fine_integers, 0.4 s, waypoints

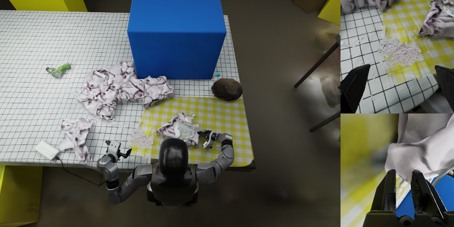R 318 -172 25, 42 72 -55, -2 61 79, 15. L 164 274 188, 74 -34 -58, -39 -92 5, 82. Camera -161 19 1190, 47 1 -88, 2 -100 1
31816,-17170,2456,2432,24547,12106,1500,16391,27406,18797,25637,-4922,13009,8220

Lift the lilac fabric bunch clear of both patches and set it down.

31581,-16747,2246,2642,24563,12186,0,16393,27412,18805,25642,-4927,13013,8220
